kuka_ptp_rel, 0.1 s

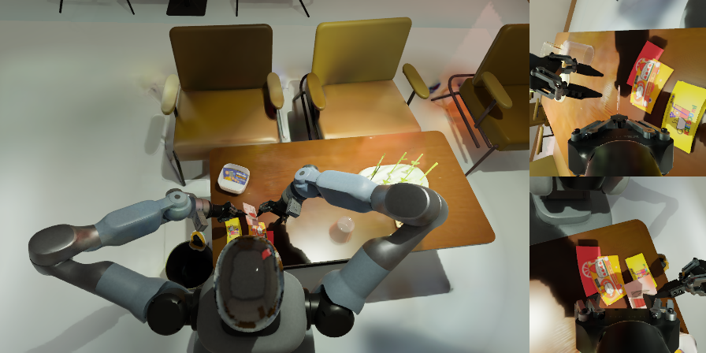R joints -98 -58 59 116 25 29 -27, 345 -44 112, -9 46 -89, 29 86 42, 73. L joints 124 24 -78 -123 -3 -17 21, 373 34 104, 16 -76 -63, -36 55 -75, 1. Camera -95 -15 1231, 50 -2 -87, -1 -100 2

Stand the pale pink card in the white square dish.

R: PTP_REL {A1 0.24, A2 0.07, A3 -0.02, A4 -0.09, A5 0.22, A6 0.26, A7 -0.26}
R: GRIP(74.4)
L: PTP_REL {A1 -1.36, A2 1.29, A3 -0.51, A4 -0.16, A5 -3.01, A6 4.11, A7 2.73}
L: GRIP(0.0)
